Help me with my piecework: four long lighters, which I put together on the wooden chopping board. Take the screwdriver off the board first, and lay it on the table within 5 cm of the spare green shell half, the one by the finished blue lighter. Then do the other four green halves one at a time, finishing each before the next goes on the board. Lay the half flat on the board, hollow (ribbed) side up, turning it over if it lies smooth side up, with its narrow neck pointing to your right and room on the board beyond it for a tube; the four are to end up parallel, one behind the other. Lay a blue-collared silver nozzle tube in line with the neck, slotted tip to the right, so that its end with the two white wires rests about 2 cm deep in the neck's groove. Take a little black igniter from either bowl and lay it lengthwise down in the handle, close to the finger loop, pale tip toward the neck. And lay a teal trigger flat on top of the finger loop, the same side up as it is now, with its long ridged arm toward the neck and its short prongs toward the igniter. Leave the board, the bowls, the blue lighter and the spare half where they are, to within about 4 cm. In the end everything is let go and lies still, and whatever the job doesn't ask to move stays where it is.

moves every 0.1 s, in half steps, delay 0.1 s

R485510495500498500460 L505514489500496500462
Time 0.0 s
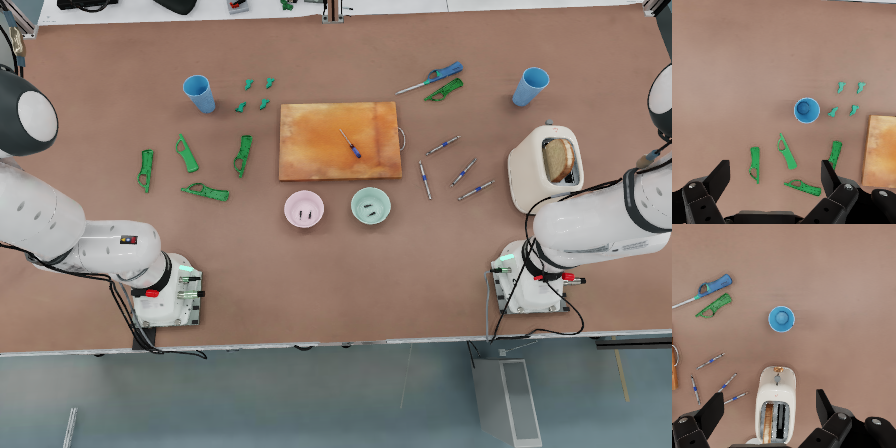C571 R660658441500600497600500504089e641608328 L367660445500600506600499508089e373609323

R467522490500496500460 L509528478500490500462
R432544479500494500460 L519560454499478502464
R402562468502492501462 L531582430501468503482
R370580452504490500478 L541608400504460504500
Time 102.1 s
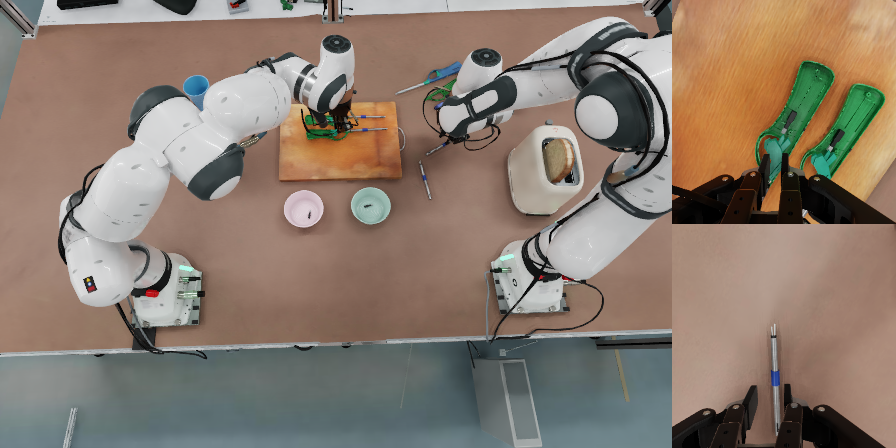C571 R588766412500600500550500413030e617614338 L502764420500600500452500588016e435645335

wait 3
L499506497
L499514497
L499514497
L499514497
L501510498
L503506499
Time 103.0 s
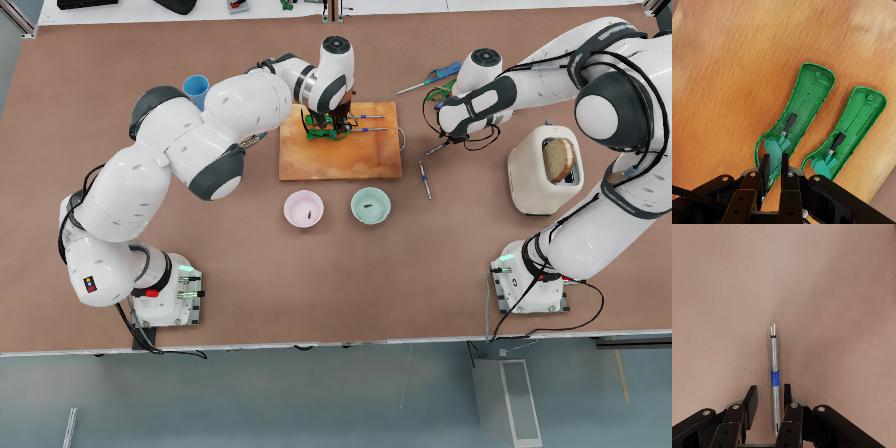C571 R588766412500600500550500413030e617614338 L501766420499600499451500587016e435645335

L503504499
L504502502
hold
L501502503
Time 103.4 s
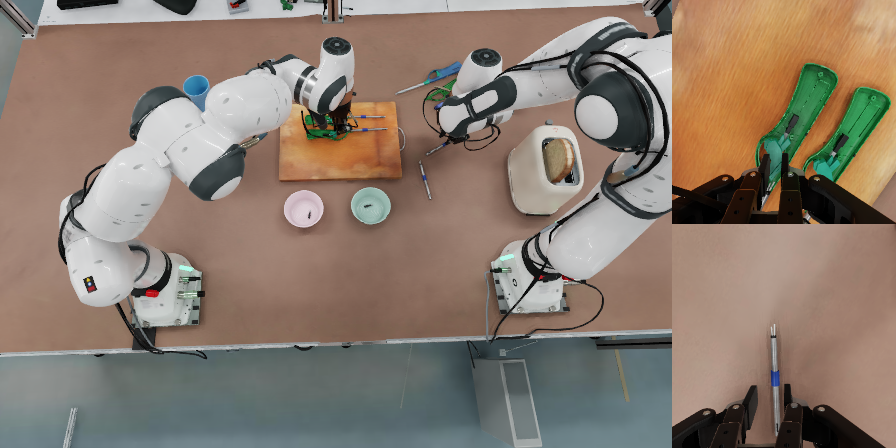C571 R588766412500600500550500413030e617614338 L501766420499600499451500587016e435646335

L501500503501500498514
L501500503501500498514
L500500500500502500514e512504486
L498500499500502500505e513506482
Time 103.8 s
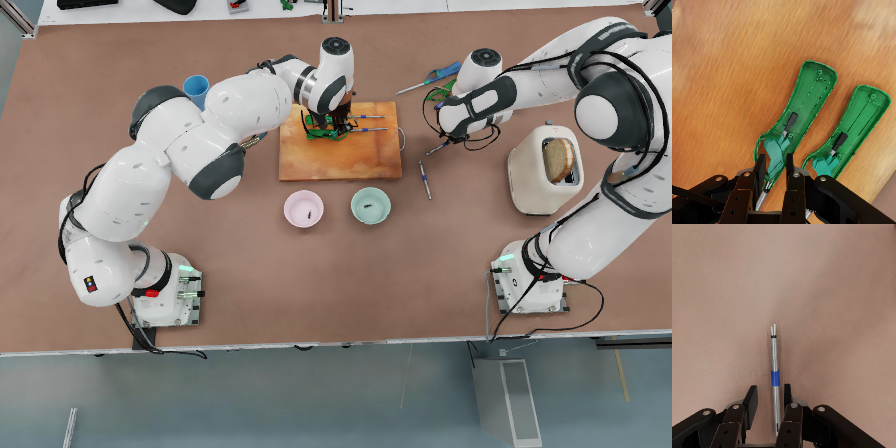C571 R588766412500600500550500413030e617614338 L502766420500600499451501587027e435646336

L496480500
L496462498
L479444489501508503500
L459430484499516502500
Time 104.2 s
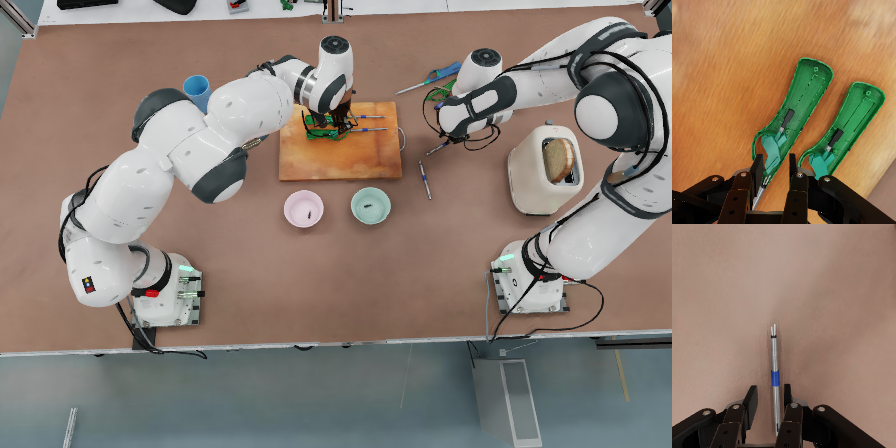C571 R588766412500600500550500413030e617614338 L502765421501600501451499587029e436645334

L410428470496532503522
L362432455495546502522
L316446443494558504521
L294458434496566503507
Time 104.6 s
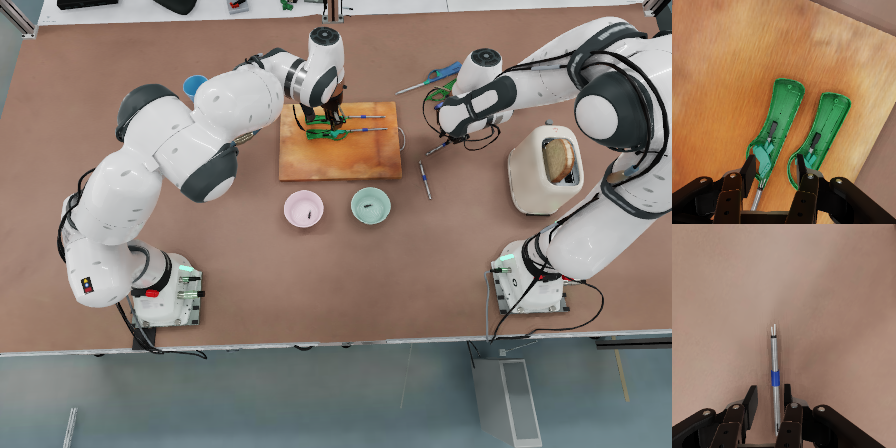C571 R588766412500600500550500413030e617614338 L493758422500600501466499594048e431638332

L286470426497570501500
L288476422497572501500
L291478422496574498500
L296478424496576498500
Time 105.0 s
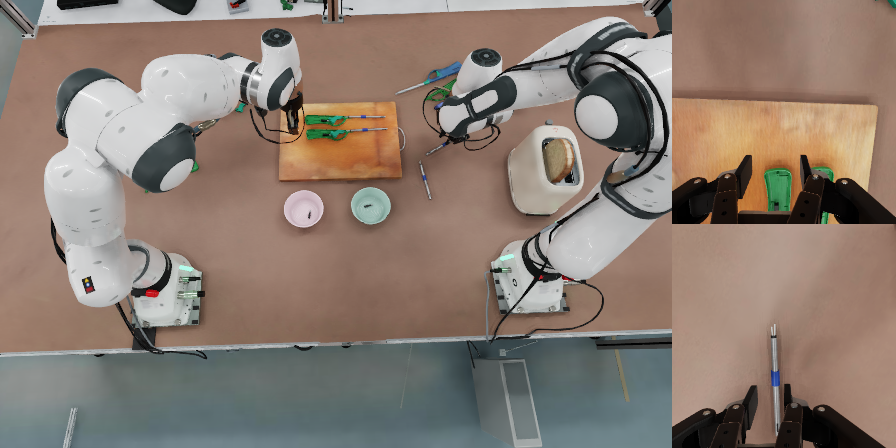C571 R588766412500600500550500413030e617614338 L467756418499600501494499600051e419625329

L300478426497576496500
L303476428499576497500
L307478430500574496500
L313478431498574495500
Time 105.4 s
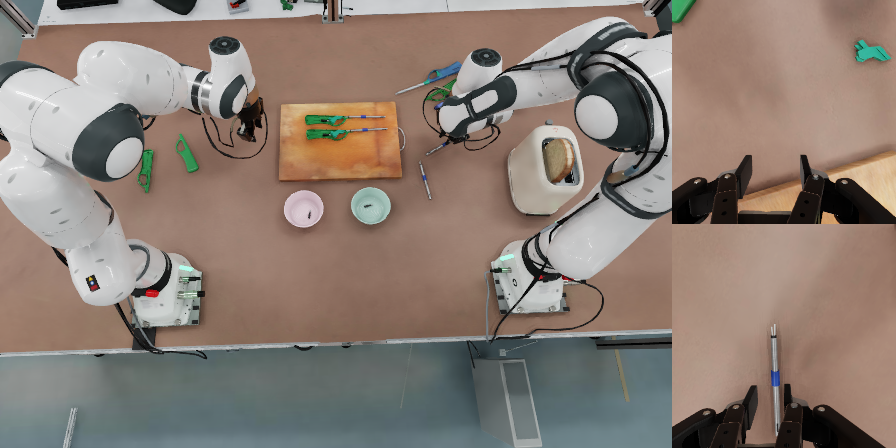C571 R588766412500600500550500413030e617614338 L432756411497600500536501593051e401614326

L318478431499574493500
L320478434499576493500
L324478436500576491500
L326480437500574491500
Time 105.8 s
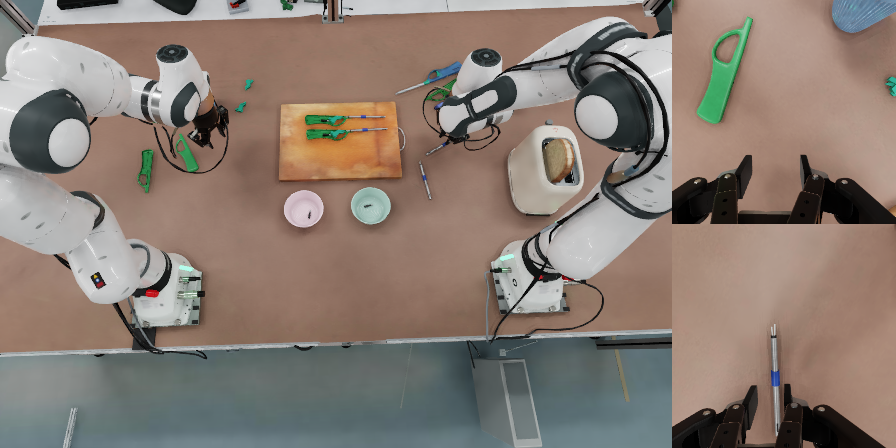C571 R588766412500600500550500413030e617614338 L401756404496600499567503574051e384609322

L329482439500574491500
L332484442503574490500
L341490447503572490500
L348496450503570490500e421500435
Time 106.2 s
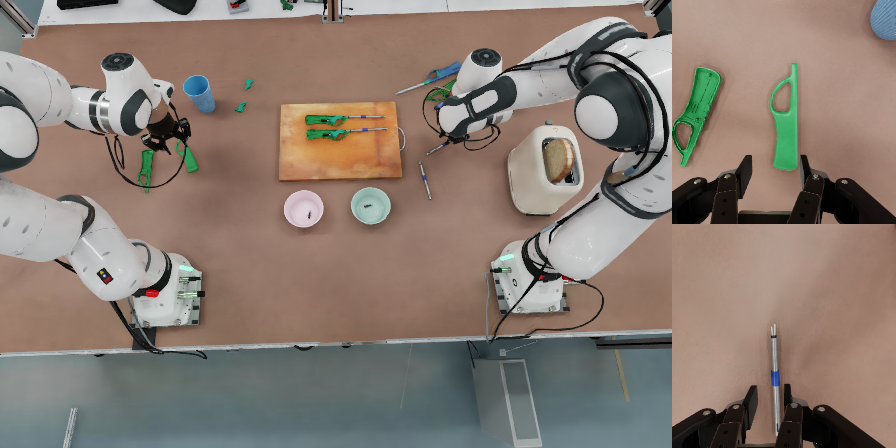C571 R588766412500600500550500413030e617614338 L371755397496600498589504545051e368607316

L370512457504564491500e451502464
L387524463503558495500
L418542472504544497500
L443556480503532499500
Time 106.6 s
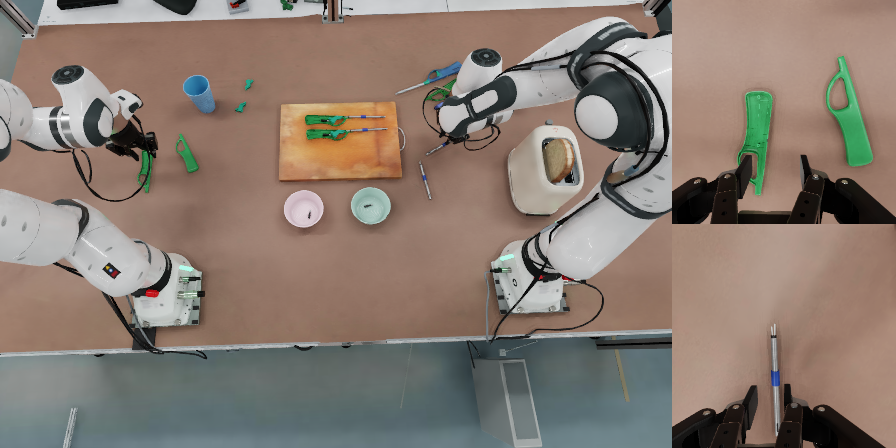C571 R588766412500600500550500413030e617614338 L349757391500600500599500516051e362607312

L467558490501520503500
L479558494497514510500
L484542496495510515500
L489526499494508513500
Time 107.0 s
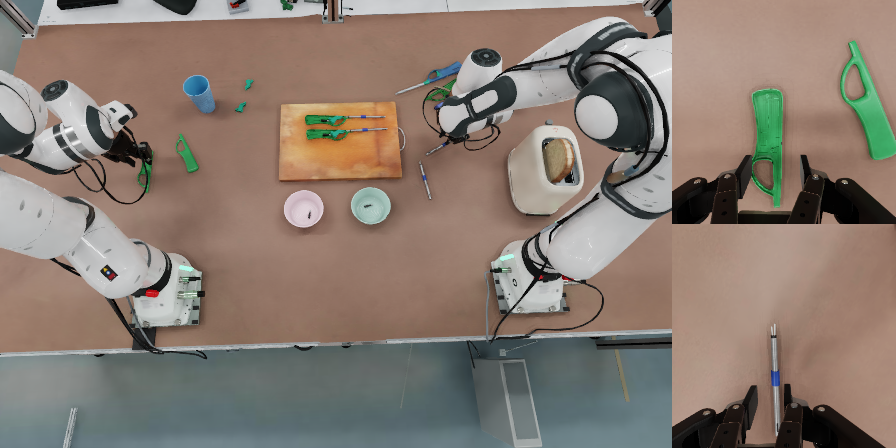C571 R588766412500600500550500413030e617614338 L345764389505600502600495507051e367608319

L494512504496506509500
L496502509
L500498509
L501500507
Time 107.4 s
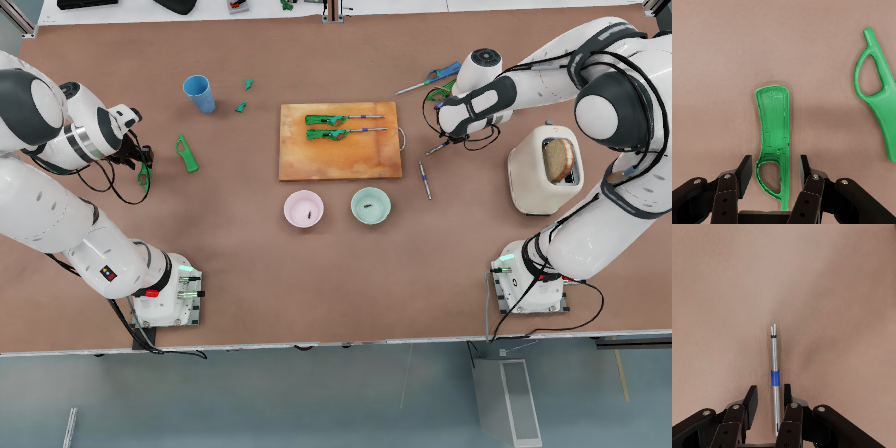C571 R588766412500600500550500413030e617614338 L343766389500600500600500505051e373609325

L503500504
hold
hold
hold
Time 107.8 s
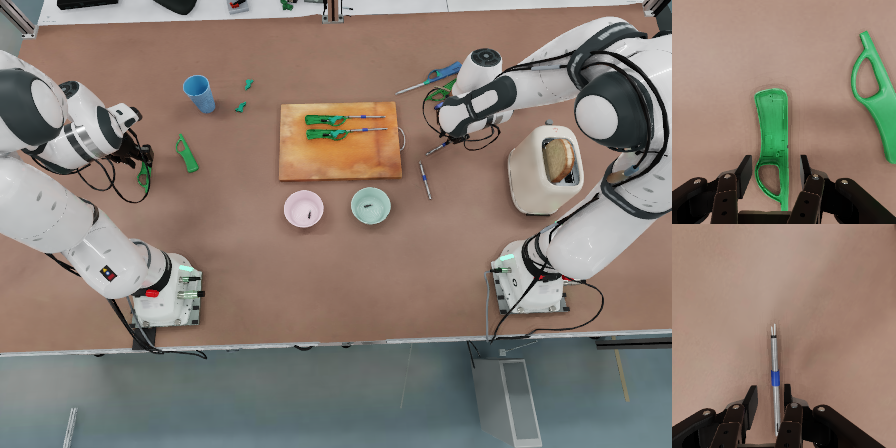C571 R588766412500600500550500413030e617614338 L344766390500600500600500504051e373609325

hold
hold
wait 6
L498514513500498500500
L494530526500496500500
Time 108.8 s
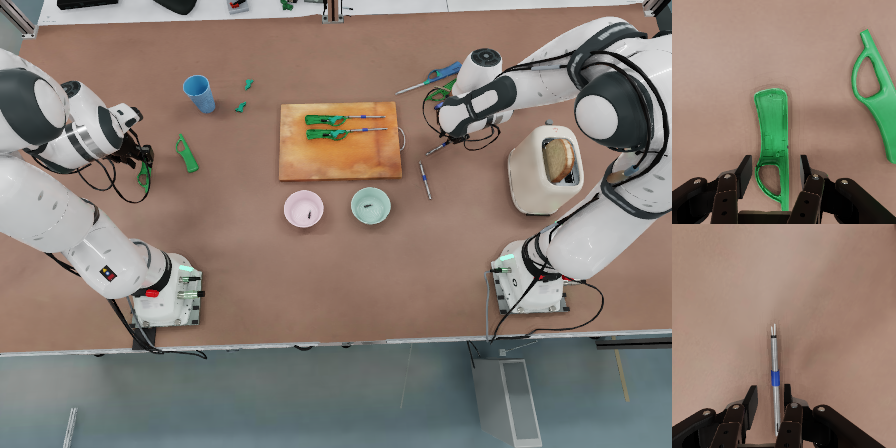C571 R588766412500600500550500413030e617614338 L344766390500600500600500503051e374609325

L489542526
L479550519
L476540508496500504500
L478524504
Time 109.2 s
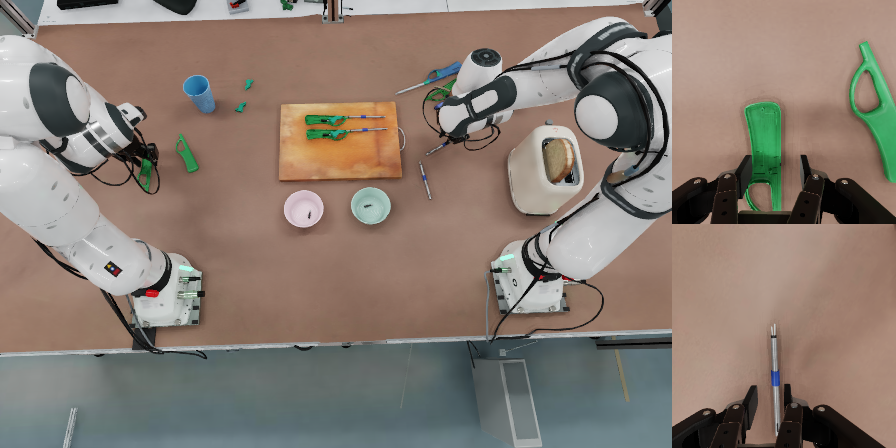C571 R588766412500600500550500413030e617614338 L345771393501600500600499505051e380613333

L482508504
L487496504
L492492503
L495494502
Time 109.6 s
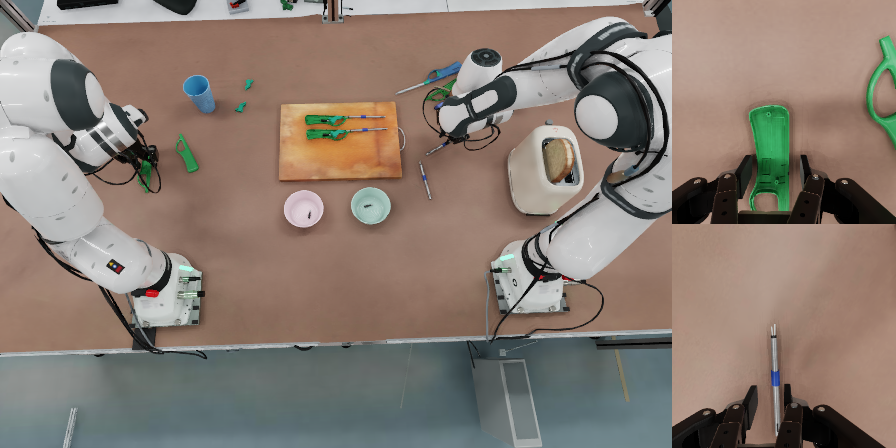C571 R588766412500600500550500413030e617614338 L343774393499600498600501505051e382615338

L500494500
L505494503
L508494502503500499460
L508492502503500499460
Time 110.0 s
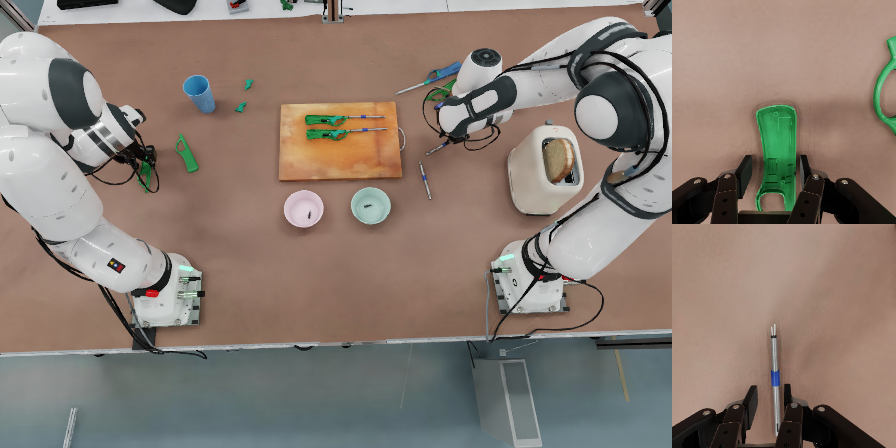C571 R588766412500600500550500413030e617614338 L342774393500600498600500505051e381615338

L506492501503500499460
L505494498503500499468
L504496497503500499469
L504498493500500500469
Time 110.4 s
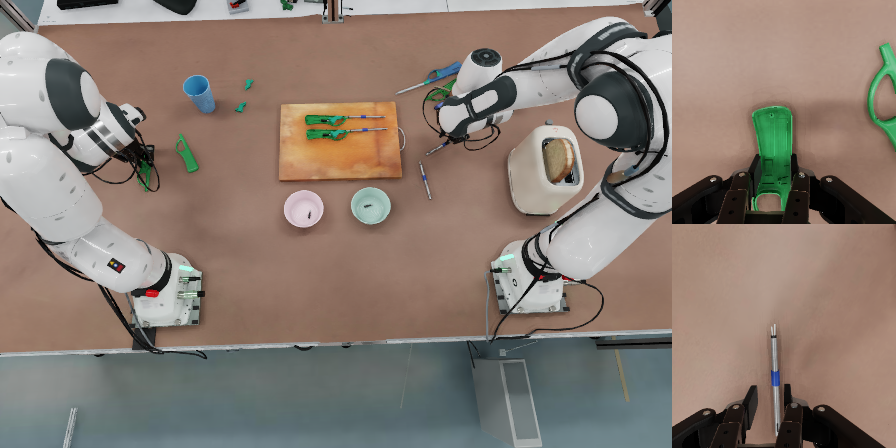C571 R588766412500600500550500413030e617614338 L342773394500600500600500505032e381615337

L502480492
L501460494
L517422497500494500490
L541390498499488497490
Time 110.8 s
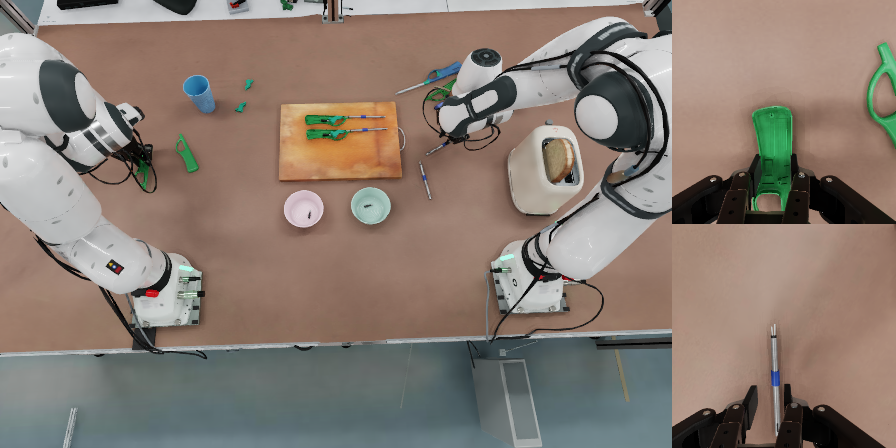C571 R588766412500600500550500413030e617614338 L341770394498600500600502504032e379613333

L601386499499472493490e330460313
L652388500501458489490e337474322
L691406504503444490490e382486365
L710420510503434495490e438492410
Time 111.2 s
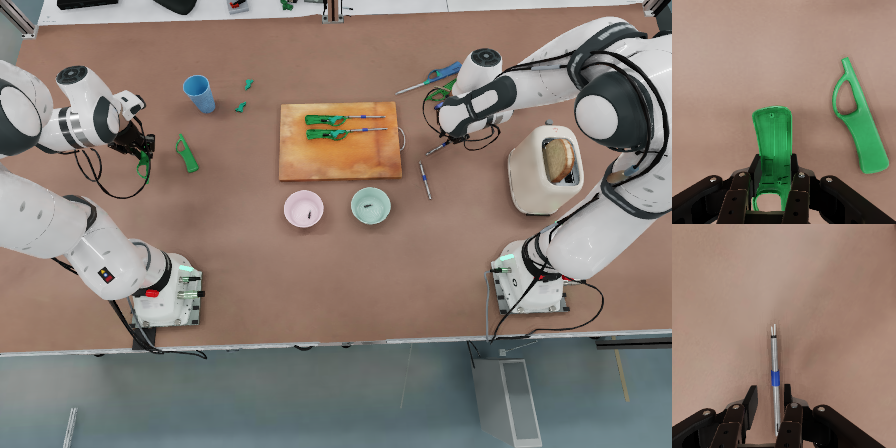C571 R588766412500600500550500413030e617614338 L352759395499600499599501513032e367608318

L714442511502428501490e499494462
L706468510497428505490
L689492508493432510490
L680510508491434509490
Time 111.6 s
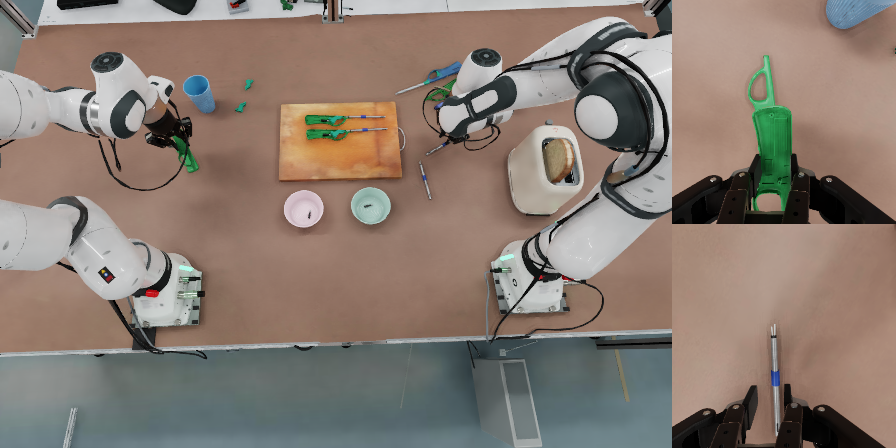C571 R588766412500600500550500413030e617614338 L382749397505600503591494540032e360607307

L671516517490434511490
L670522527491434513490
L674526536490434515490
L678530538490436515490
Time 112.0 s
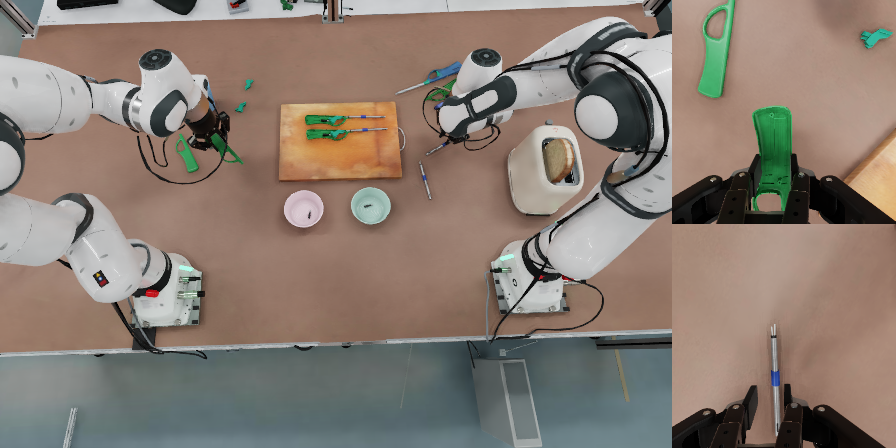C571 R588766412500600500550500413030e617614338 L412746395507600503574493567032e369606311

L683532536490436515490
L686534535492436516490
L690536533493436514490
L692536532491436513490
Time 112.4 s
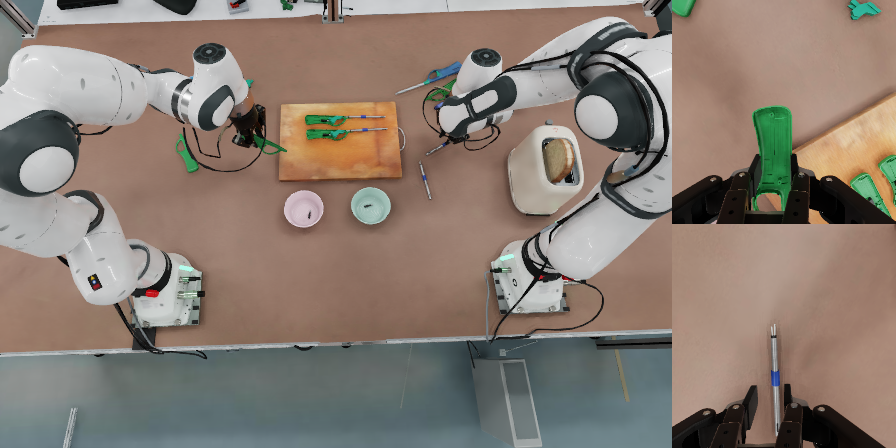C571 R588766412500600500550500413030e617614338 L444745399506600503546495589032e388609318

L690548531491436513490
L688558532491438513490
L666580530494444513490e651594556
L647600527494452513490e644602557
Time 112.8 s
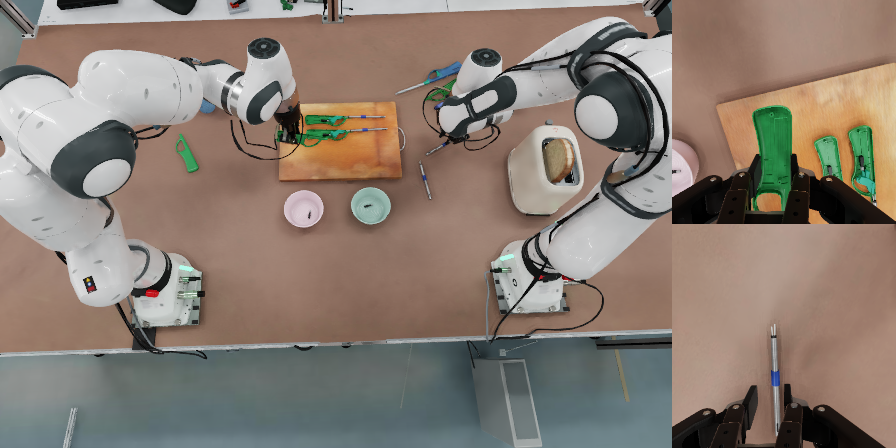C571 R588766412500600500550500413030e617614338 L472746401506600502518497598032e405615322

L602620520494464513490
L562630515492474512490
L527618513492484512490
L512602513494490508490
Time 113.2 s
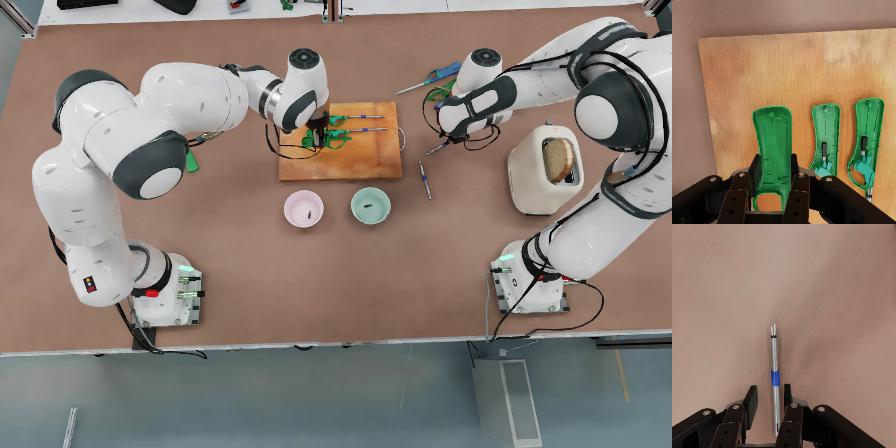C571 R588766412500600500550500413030e617614338 L487754402504600503503497600032e418623326

L505574512496492507490
L505554507497494505490
L505542503496494504490
L507540499496494504490
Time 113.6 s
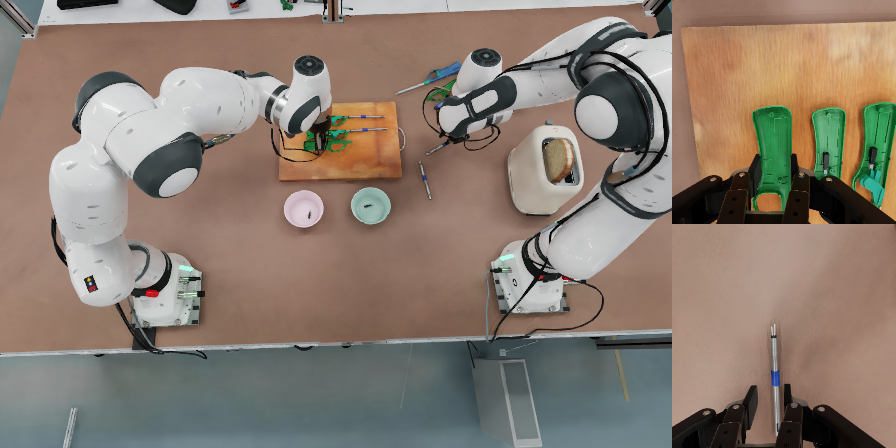C571 R588766412500600500550500413030e617614338 L488762404502600502500498600032e423628329

L505540498496494504490
L504542497495496506490
L503540499496496507490
L500536500497498505490
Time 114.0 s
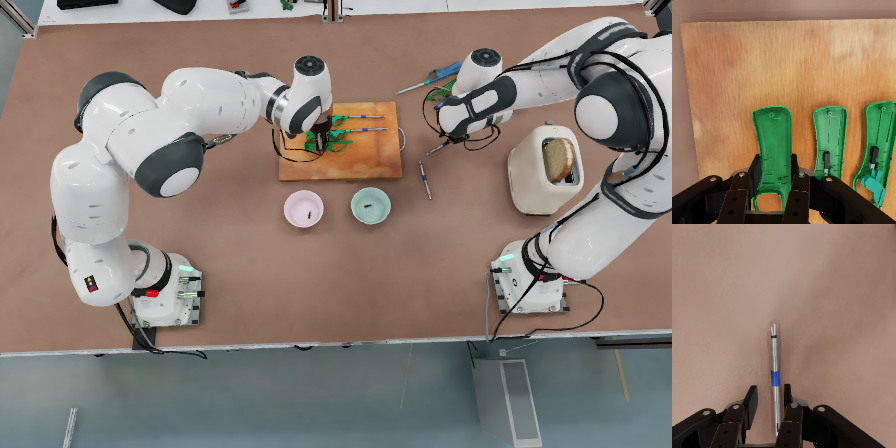C571 R588766412500600500550500413030e617614338 L489763404502600501499499600032e424629329

L500524500
L498510499
hold
L497490496
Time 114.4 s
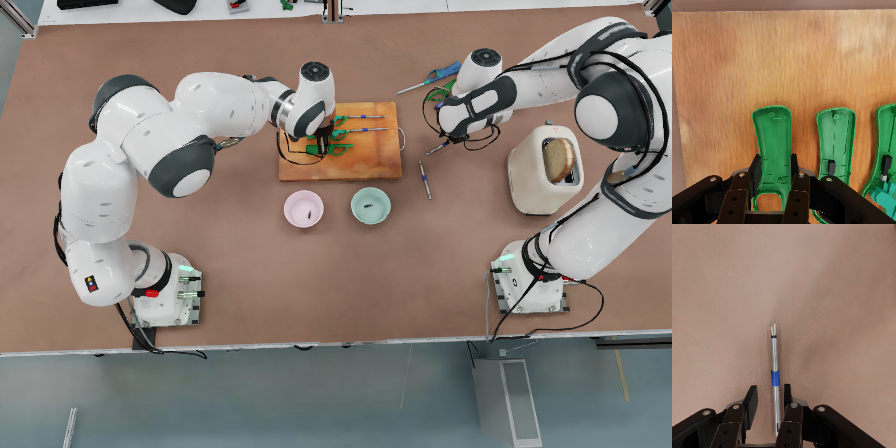C571 R588766412500600500550500413030e617614338 L489769404500600501498499600032e426632331

L497488496
L496490496
L495492493
L495492493
L495492493
L494492495
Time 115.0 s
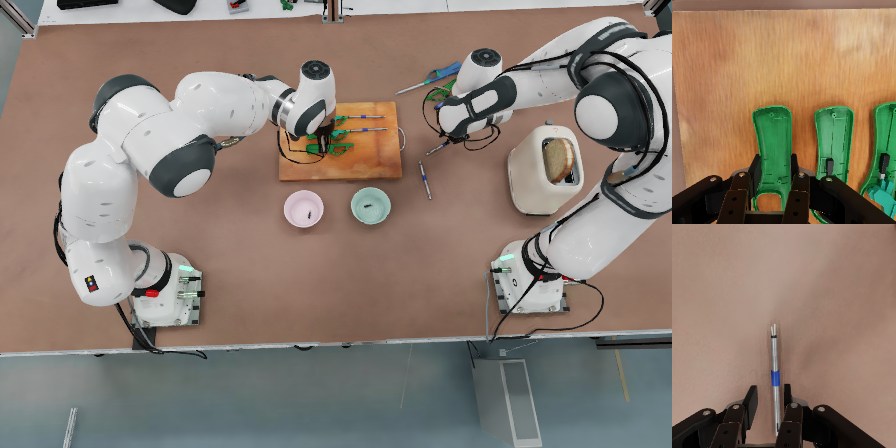C571 R588766412500600500550500413030e617614338 L489768405500600500498500600032e426632331

L494494495
L494498495
L494500495
L495502497
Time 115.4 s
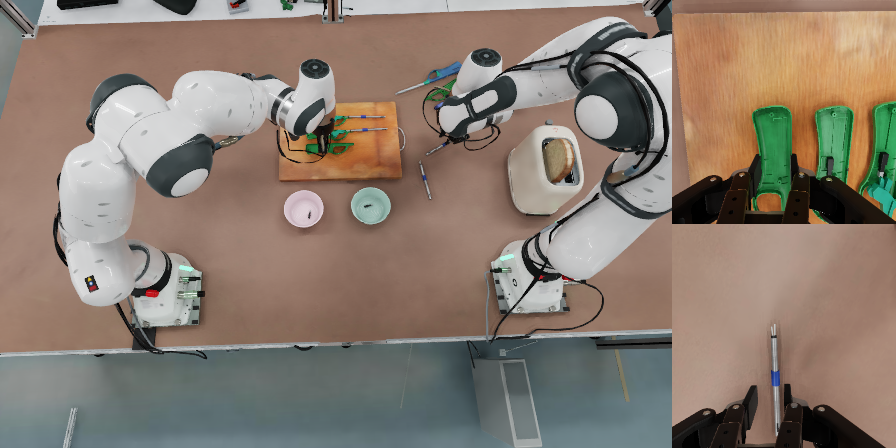C571 R588766412500600500550500413030e617614338 L489767404500600500498500600032e426631331

hold
hold
hold
L503500504
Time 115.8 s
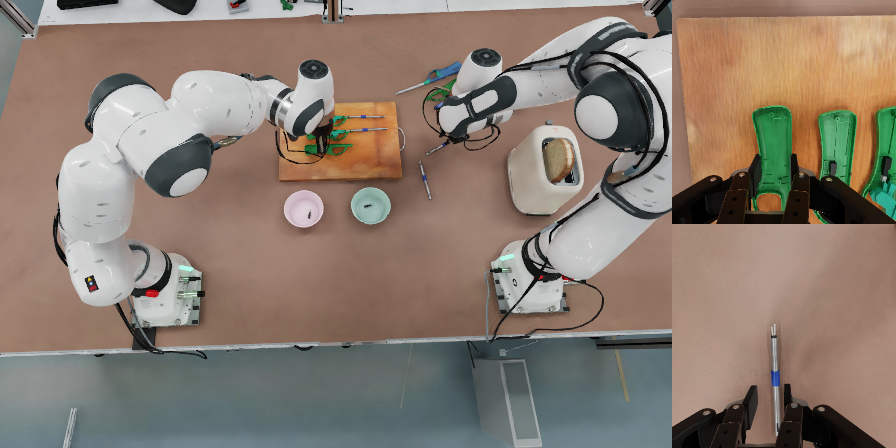C571 R588766412500600500550500413030e617614338 L488767404500600500498500600032e425631331

R503516504 L503500504500500500518
R508532506500498500500 L503500504500500500518
R508542506 L503500504500500500518
R508548506 L503500504500500500510
